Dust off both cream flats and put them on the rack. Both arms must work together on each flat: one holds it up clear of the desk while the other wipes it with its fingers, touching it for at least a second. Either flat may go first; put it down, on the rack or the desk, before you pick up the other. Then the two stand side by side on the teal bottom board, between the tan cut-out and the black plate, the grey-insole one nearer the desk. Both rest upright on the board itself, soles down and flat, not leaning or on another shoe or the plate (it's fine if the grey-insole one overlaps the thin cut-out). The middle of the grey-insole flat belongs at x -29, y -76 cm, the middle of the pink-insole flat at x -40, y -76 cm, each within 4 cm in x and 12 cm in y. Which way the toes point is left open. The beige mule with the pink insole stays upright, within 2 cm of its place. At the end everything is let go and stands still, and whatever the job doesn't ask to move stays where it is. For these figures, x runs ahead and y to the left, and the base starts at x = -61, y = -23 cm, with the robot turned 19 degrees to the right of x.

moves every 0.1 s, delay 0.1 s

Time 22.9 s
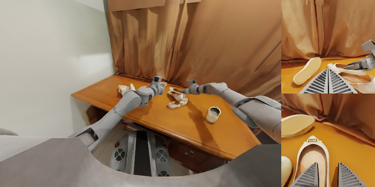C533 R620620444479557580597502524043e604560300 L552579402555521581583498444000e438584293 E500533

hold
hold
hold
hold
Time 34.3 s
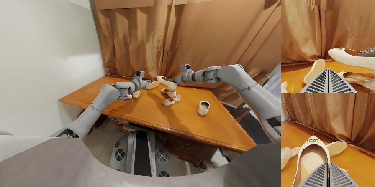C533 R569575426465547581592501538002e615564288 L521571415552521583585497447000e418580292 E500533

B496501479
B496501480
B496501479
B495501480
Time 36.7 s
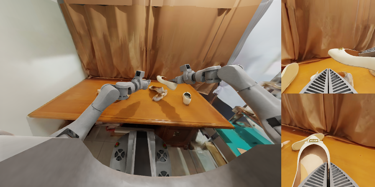C533 R571572423466547582593501538002e616562285 L523569413553521582584497446000e420577291 E500533

B495501480
B496501480
B496501480
B496501480
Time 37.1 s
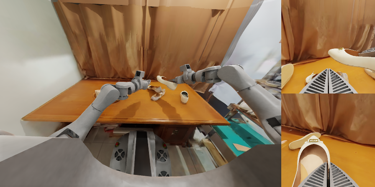C532 R571575420466547582593501537002e615564282 L522571410553521582584497446000e419580288 E500533

B496501479
B496501480
B496501480
B496501480
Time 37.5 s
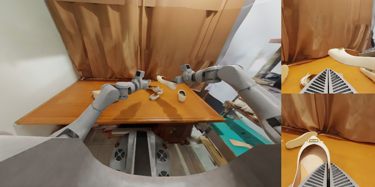C533 R571576421466547582593501538002e616565283 L523572411553521582584497446000e420581289 E500533

B495501480
B495501480
B495501479
B496501479
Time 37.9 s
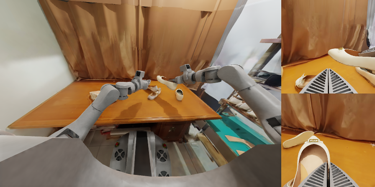C533 R570576420467547582593501537002e614565282 L522572410554521582584497446000e418581289 E500533

B496501480
B496501480
B496501480
B496501480
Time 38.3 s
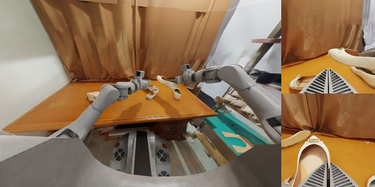C533 R569576421466547582593501538002e615565283 L521572411553521582584497446000e418581289 E500533

B496501480
B496501480
B496501480
B496502480
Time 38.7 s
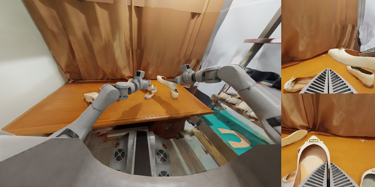C533 R569575422466547582593501538002e614564284 L520571411553521582584497446000e417580290 E500533

B496502479
B496502479
B496502480
B496502480
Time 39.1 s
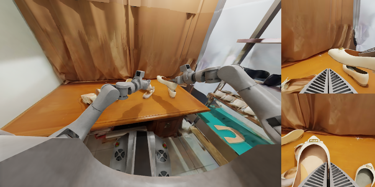C533 R569574420467547582593501537002e613563281 L521570410554521582584497445000e416579289 E500533

B496502480
B497502486
B497502491
hold
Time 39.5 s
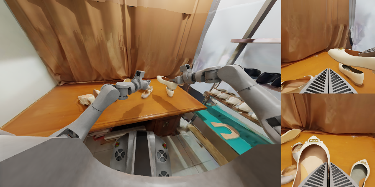C533 R574575425466547582593501538002e619564287 L525571414553521582584497446000e423580292 E500533

hold
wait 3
R498502500e499502500
R493505498501500501498e496508497
R486510496502501503498e491518492
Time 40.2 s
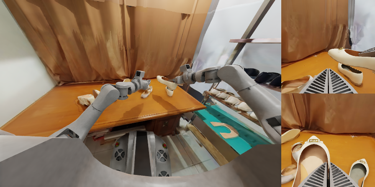C533 R573575425466547582592501538002e618565287 L525571414553521582584497447000e423580292 E500533

R481515492502502505498e486527486
R480520488502504507498e481534479
R485522484503507509498e477539469
R493525479503510511498e473542459
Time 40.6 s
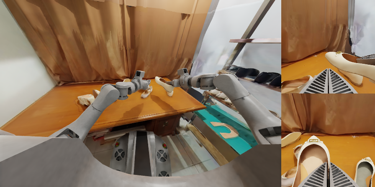C533 R568579423466542584594505535002e614573283 L525571414553521582585497447000e423580292 E500533

R507529472502514512498e470542450
R524532466501518512498e467538441
R543535458499522511498e464532433
R563538447497526510498e462525427
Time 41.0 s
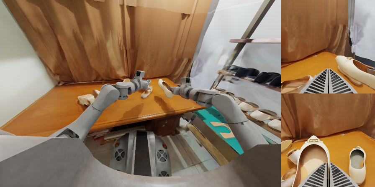C533 R574588412482533593597519512002e601590261 L525571414553521582584497447000e423580292 E500533

R580541433496530508498e461516420
R592543419494532506498e460505417
R599542404493533503498e461495418
R602537391491534500498e461486421
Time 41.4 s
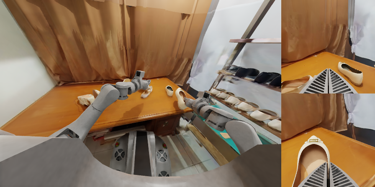C533 R608601385519536591592527470002e586595232 L525571414553521582585497447000e423580292 E500533

R597528382490533497498e464478428
R588516380490530494498e467472436
R575506383490527493498e470469444
R561497394491524493498e474470455
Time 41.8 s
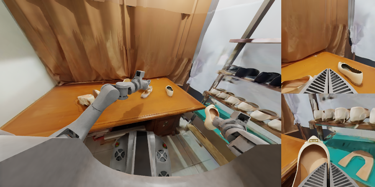C533 R642608345554543572573518434002e573588208 L525571414553521582585497447000e423580292 E500533

R547491411492519493498e479473466
R533490433494514494498e485479476
R518493459496508497498e491487486
R508497481498504499498e496494494
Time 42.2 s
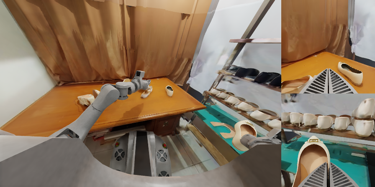C533 R662605308576543549553503415002e565578194 L525571414553521582585497447000e423580292 E500533

R502500494
hold
hold
hold
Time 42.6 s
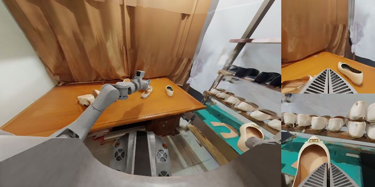C533 R664604306577543546551502414002e564577193 L525571414553521582584497447000e423580292 E500533

R505510493500503500498
R511519487499506500498
R519532480499509501498
R525538475499512501498e479514519
R527542473499513501498e478517524
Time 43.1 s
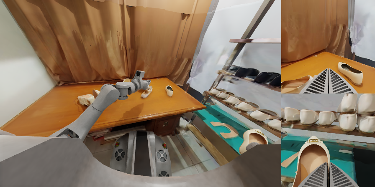C533 R668611300580544540544500410002e562578194 L525571414553521582585497447000e423580292 E500533

R525544476500513502498
R529541481500512502498
R532537485500511502498
R539528492499509502498
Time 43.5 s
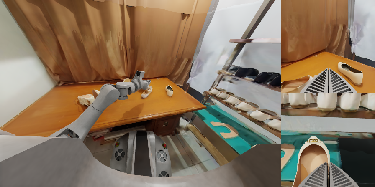C533 R681631289585547523526499403002e558586205 L525571414553521582584497447000e423580292 E500533

R542523501499506502498
R542516510500503503498e523521542
R541513515500502504498e524519544
R539512519501502504498
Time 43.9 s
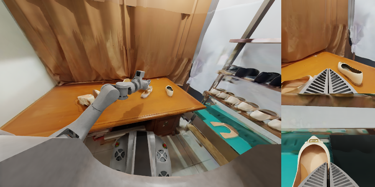C533 R695639287585550515518498402002e565593216 L525571414553521582585497447000e423580292 E500533

R539510520501501504498
R540509518500501504498
R539509518500501503498e531503539
R528513514e518502530
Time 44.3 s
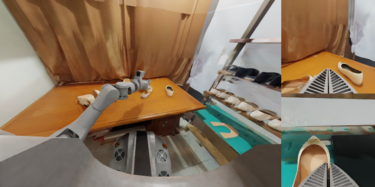C533 R711645292582555512516498401002e578597231 L525571414553521582585497447000e423580292 E500533

R516517509501500501498
R508516504
R504513503
R501508503
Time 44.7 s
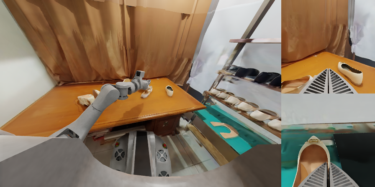C533 R719652295581557512515499401002e583597238 L525571414553521582585497447000e423580292 E500533

R499503503
R498502503
R498502503
R498502503
R498502503
R498502503
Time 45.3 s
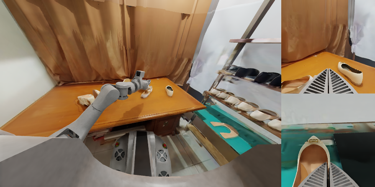C533 R719653295582556512515499401002e583597239 L525571414553521582585497447000e423580292 E500533

R498502503
R498502503500500501525
R498502503500500501525
R499501502500499500518
hold
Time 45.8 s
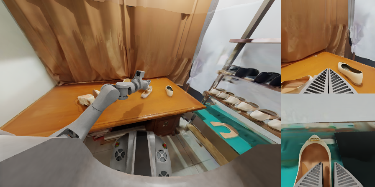C533 R719654296581557512515499401024e583597239 L525571414553521582585497447000e423580292 E500533

hold
hold
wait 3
R493489499
R486477498501501500500
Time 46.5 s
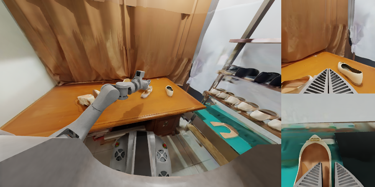C533 R719653296582557513516499401025e582597238 L525571414553521582585497447000e423580292 E500533

R479470496
R477466494502501500500
R467466499502497498500
R457468503502494496500e463500481
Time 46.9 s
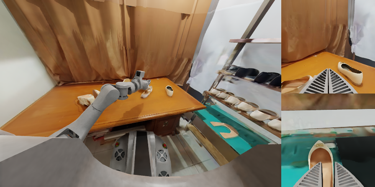C533 R710640297582555514516502401025e576597234 L525571414553521582585497447000e423580292 E500533

R446473510502490495500e455495470
R441477514502487494500
R443476515502486493500
R446476515501487494500
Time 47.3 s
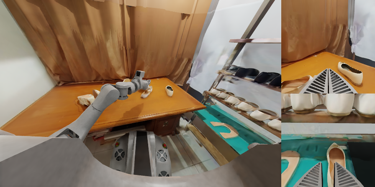C533 R689628304583548530532503405025e562595222 L525571414553521582585497447000e423580292 E500533

R451476524501487495500
R454477532501485495500e502482466
R461479541501485496500e516490478
R466479547500485497500
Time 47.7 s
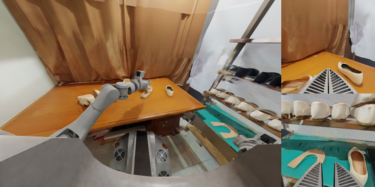C533 R668619317578542547551503414025e557588209 L525571414553521582584497447000e423580292 E500533

R469481554500485499500
R471482559501484500500
R471481562501484500500
R472481562501484499500
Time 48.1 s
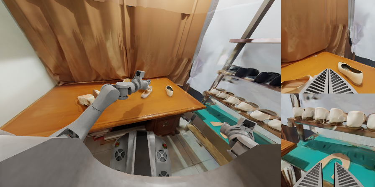C533 R656613338566541563568502427025e567590212 L525571414553521582585497447000e423580292 E500533

R473481562501484499500
R473482562500485499500
R472481561500485500500
R469481561500485500500
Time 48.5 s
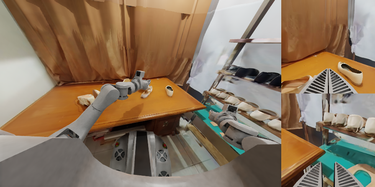C533 R645607362551541576583502444025e578595226 L525571414553521582585497447000e423580292 E500533

R469482560500487500500
R467484560500487500500
R466484559499488500500e523496553
R466485557498489500500e522492554
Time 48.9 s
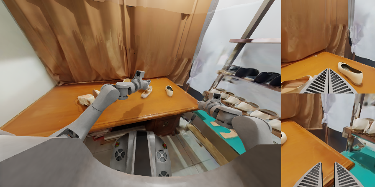C533 R633603382537542583591502459025e586597243 L525571414553521582585497447000e423580292 E500533

R467484556498490500500
R466485556498491500500
R464486555498491500500
R463486555498492501500e507481554
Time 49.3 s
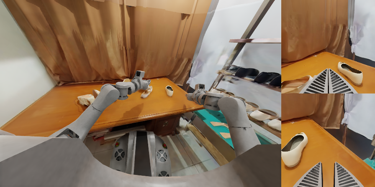C533 R616600407521547586597501475026e592593267 L525571414553521582585497447000e423580292 E500533

R465487550498493501500e507478550
R473485546498494500500
R479486536499496501500
R484488527500497501500
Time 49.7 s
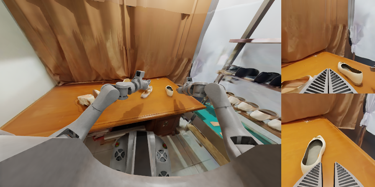C533 R603599424513551585599501484025e594586283 L525571414553521582585497447000e423580292 E500533

R491493514e505491512
R499494506e507495504
R504496502
R501498501
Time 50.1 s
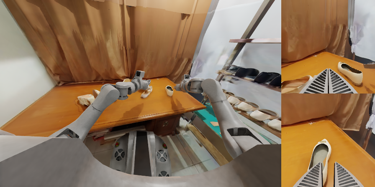C533 R599597430510552585599502487026e594583289 L525571414553521582585497447000e423580292 E500533

R500498501
R500498501
hold
hold
hold
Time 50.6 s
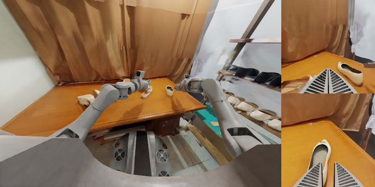C533 R599596430510551585599502487026e594582290 L525571414553521582585497447000e423580292 E500533

hold
R501503512498501500518
R502507524496503500518
R504507538495506501510
R504507547494507501500
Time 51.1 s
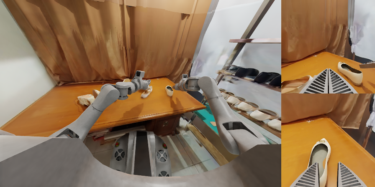C533 R599599434511554583599502486041e593580294 L525571414553521582585497447000e423580292 E500533

R503508545495506501500e484466541
R502510541497505502500e486467534
R504515529498504502500
R503518520498502501500
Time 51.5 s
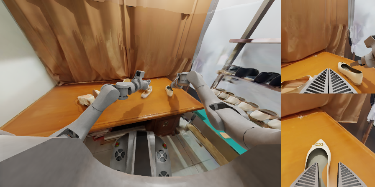C533 R601607452518562577597502476042e585568311 L525571414553521582585497447000e423580292 E500533

R501521513
R502521511499501500500
R501520508
R500518508499501500500
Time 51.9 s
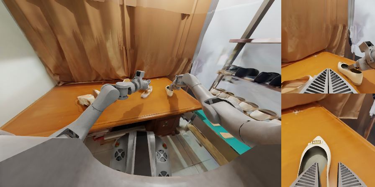C533 R602615457518563575597502475042e582564315 L525571414553521582585497447000e423580292 E500533

R500510505
R498501502
R498499501
hold
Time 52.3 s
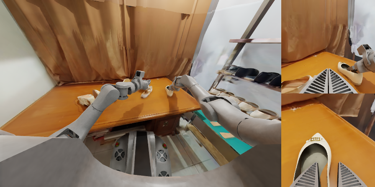C533 R602619459519564574596502474042e580562316 L525571414553521582585497447000e423580292 E500533

hold
hold
hold
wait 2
R500500500500500500460 L505501499
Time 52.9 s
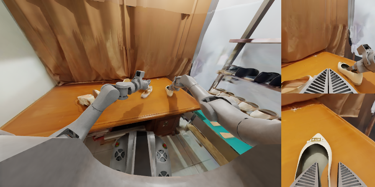C533 R602619459519564574597501474042e580562316 L525571414553521582585497447000e423580292 E500533

R500500500500500500460 L510503497
R500500500500500500478 L514503496
R500500500500500500494 L516503496
L517503495
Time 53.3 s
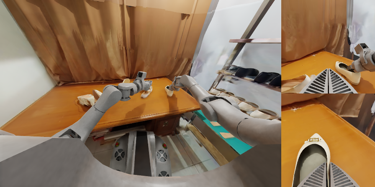C533 R602619459519564574597501474005e580562316 L529573413553521582584497446000e425581293 E500533

L518502495
R500486500 L518502496
R500472500501499500496 L518502496
R500455501504492501496 L517501496
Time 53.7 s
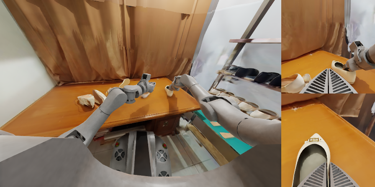C533 R601619458519564574597501474004e580562316 L535574411553521582584497446000e429582293 E500533

R502449502506485501496 L517501496
R499451490507481500496 L518501496
R493454480507480499496 L518501496500499500500
R481464464505482499496 L518500496
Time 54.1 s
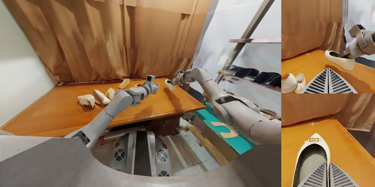C533 R598597457500557582600504497004e594562311 L543576408553521582585497447000e434584294 E500533

R476468455505485500496 L518501496
R468474449504485499496 L518503496
R466478448504485499496 L517502496
R468479452504486499496 L517501496
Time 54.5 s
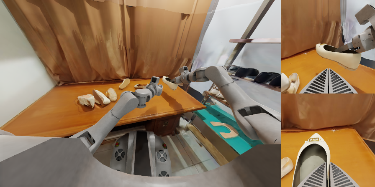C533 R586583440481551584598503520004e608566299 L550578406552522582585497447000e439585295 E500533

R471482456503488499496 L516500497
R479487466502491499496 L513500497
R485492476502493500496e517495482 L510499498
R493496488501497500496e512495489 L505498500
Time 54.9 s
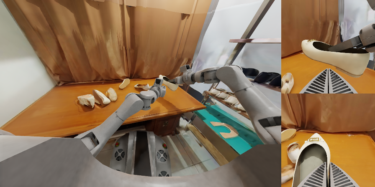C533 R575576426469547582594502534004e615567289 L555579404552522582585497447000e443585295 E500533

R501497497 L502498501
R501497500 L500498502
R500498500 L500498501
R500498500 L500497501
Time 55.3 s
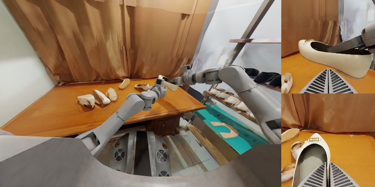C533 R574575423467547582593501537004e618566286 L557579404552522582585497447000e444585295 E500533

R500498500 L500497501
L500498501
hold
hold
hold
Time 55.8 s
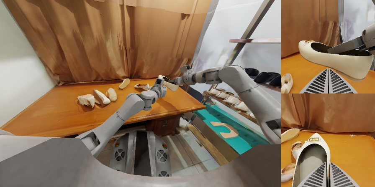C533 R574575423467547582593501537004e618566286 L557579404552521583585497447000e444585295 E500533

L505500501501498500500
L509501503501496500500
L510500504
L508498506
L504498508
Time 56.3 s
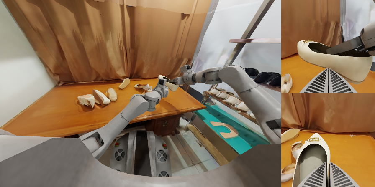C533 R574575423467547582593501537004e618566286 L559579405549521584587498450000e448586296 E500533

L503498508
L501498508
L499497509
L495496511
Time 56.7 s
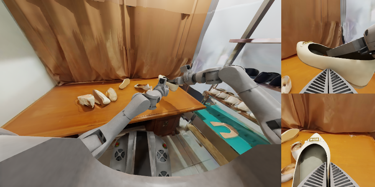C533 R574575424467547582593501537004e618566286 L561579408549521585587498450000e449584298 E500533

R498501499 L493496511
R498502498 L490495512
R497502498 L491496514
R497503498 L488496517
